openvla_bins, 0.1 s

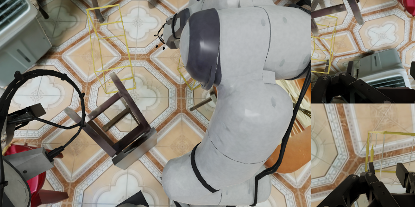R 158 -261 957, 1 24 97, 85 -51 11, 39. L -325 40 470, -26 -8 96, -88 43 -20, 88. Camera 1058, 0 -37 -93

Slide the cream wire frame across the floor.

128 128 128 128 128 128 115 128 128 128 128 128 128 255
